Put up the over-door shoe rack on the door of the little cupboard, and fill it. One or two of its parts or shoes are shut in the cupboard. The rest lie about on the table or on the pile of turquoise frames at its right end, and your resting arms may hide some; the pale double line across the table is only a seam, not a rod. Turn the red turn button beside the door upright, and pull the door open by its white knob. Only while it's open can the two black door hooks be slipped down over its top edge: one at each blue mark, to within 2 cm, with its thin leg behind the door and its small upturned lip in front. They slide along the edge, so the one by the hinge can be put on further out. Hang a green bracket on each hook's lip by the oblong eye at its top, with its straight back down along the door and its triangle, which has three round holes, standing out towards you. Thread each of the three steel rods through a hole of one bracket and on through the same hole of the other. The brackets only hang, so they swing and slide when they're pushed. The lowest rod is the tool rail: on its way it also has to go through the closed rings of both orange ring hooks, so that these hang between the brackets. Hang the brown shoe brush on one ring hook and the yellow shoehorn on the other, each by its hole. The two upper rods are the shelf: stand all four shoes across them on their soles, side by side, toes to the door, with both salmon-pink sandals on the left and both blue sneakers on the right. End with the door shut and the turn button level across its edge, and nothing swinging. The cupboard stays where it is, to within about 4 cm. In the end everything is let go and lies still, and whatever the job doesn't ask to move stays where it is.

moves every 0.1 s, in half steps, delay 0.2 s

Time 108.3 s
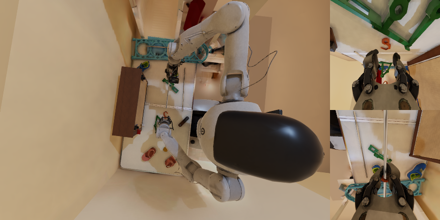C587 R507741319487592462401491512007e567625346 L500784245503590542401498512038e543720155

L503534503e482492497
L499534504e480490496
L501532496
L501518497
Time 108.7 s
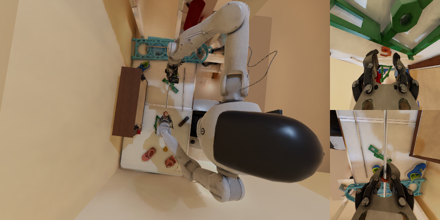C587 R507741319487592462401491512007e567625346 L500793247503590543401498511038e542719156

L500506500500500500471
L501502502500500500471
L500502500500500500482
L500502500500500500486
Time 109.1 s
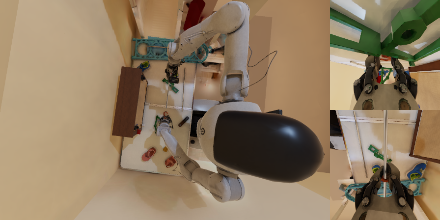C587 R507741319487592462401491512007e567625346 L500796246504590543401499512025e540719156

L500502500500500500486
L500502500498500501486
L501460502504496501490
L502418508509494501490
